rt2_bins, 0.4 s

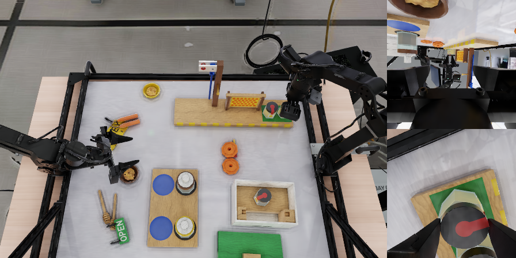R 209 -338 82, 0 -1 -100, -94 35 0, 43. L 30 199 103, 31 -90 -31, 94 34 -6, 80. Camera -314 8 1000, 43 -1 -90, 0 -100 1

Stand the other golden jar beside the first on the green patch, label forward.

0 128 128 128 128 128 126 71 128 128 128 128 128 128 0
